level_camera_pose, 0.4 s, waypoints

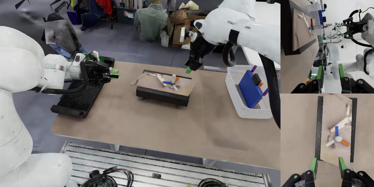R 219 541 625, -34 94 6, 17 0 98, 50. L -120 601 644, 99 0 -12, 0 -100 1, 36. Camera 798, 0 76 65, 100 0 0
R555635406466594506517500598050 L470650411599500488500400501036

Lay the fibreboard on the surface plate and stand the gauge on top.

R555634406466594506517500598050
